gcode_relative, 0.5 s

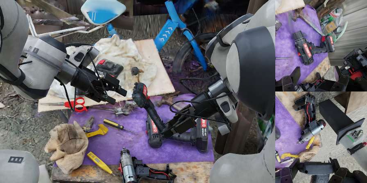R 297 -104 188, -26 77 -59, -88 7 48, 70. L 418 58 203, 2 -82 -58, -23 -56 79, 73. Camera -317 -59 913, 74 6 -68, 7 -100 0

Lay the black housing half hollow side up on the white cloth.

T1 G91 G1 X24.7 Y28.2 Z9.0 A15.5 B7.9 C-5.3 S29.7
T2 G91 G1 X-6.9 Y-28.2 Z22.0 A-14.7 B-12.0 C-3.0 S79.7
